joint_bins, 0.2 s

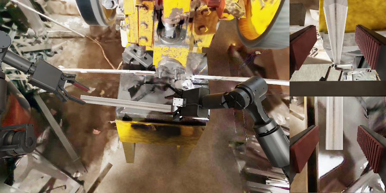R joints -79 83 88 -115 35 81 -54, 465 -75 48, 34 48 -81, 93 -5 37, 55. L joints 42 95 -131 -69 -32 110 -94, 494 268 35, -3 -71 -70, 100 -6 2, 54. Camera -16 -18 935, 50 4 -86, 7 -100 0

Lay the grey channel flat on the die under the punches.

130 127 122 130 123 125 131 170 128 129 128 128 129 127 128 168
